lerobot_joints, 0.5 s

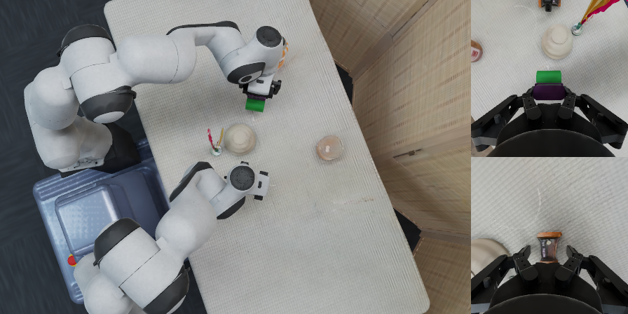R joints 17 18 3 -143 -1 161 11, 433 -84 22, -1 1 -100, -56 -83 0, 80. L joints -3 26 -1 -110 -13 129 82, 597 173 110, -11 -17 -98, -85 53 0, 59. Camera 393 -141 1495, 4 10 -99, 93 -37 0
{"right_j1.pos": 17.4, "right_j2.pos": 17.8, "right_j3.pos": 2.8, "right_j4.pos": -143.4, "right_j5.pos": -1.2, "right_j6.pos": 161.0, "right_j7.pos": 10.6, "right_grip.pos": 94, "left_j1.pos": -3.4, "left_j2.pos": 25.9, "left_j3.pos": -0.7, "left_j4.pos": -109.7, "left_j5.pos": -13.2, "left_j6.pos": 128.9, "left_j7.pos": 82.1, "left_grip.pos": 69}

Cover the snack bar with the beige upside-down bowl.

{"right_j1.pos": 21.8, "right_j2.pos": 12.9, "right_j3.pos": 3.2, "right_j4.pos": -136.9, "right_j5.pos": -1.5, "right_j6.pos": 149.9, "right_j7.pos": 18.7, "right_grip.pos": 99, "left_j1.pos": -3.4, "left_j2.pos": 25.9, "left_j3.pos": -0.7, "left_j4.pos": -109.7, "left_j5.pos": -13.2, "left_j6.pos": 128.9, "left_j7.pos": 82.1, "left_grip.pos": 22}
